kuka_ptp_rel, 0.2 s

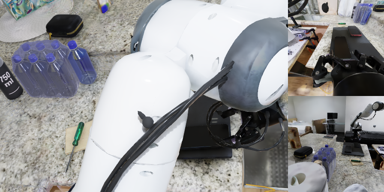R joints -42 38 -4 -107 42 91 24, 422 -187 55, 3 89 -45, 100 -4 -1, 87. Camera -144 -184 789, 69 21 -69, 6 -97 -24

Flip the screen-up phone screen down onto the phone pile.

PTP_REL {A1 0.08, A2 0.12, A3 0.05, A4 -0.19, A5 0.08, A6 0.25, A7 -0.10}
